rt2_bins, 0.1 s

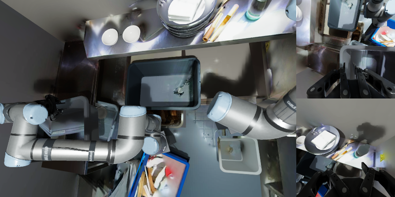R 371 -362 721, 50 0 -87, -2 -100 -1, 87. L 337 631 547, 26 -3 -97, -96 12 -26, 30. Camera -3 -1 1206, 29 21 -93, -27 -92 -29

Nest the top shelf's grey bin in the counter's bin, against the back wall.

0 128 128 128 128 128 128 0 113 145 126 128 131 127 148
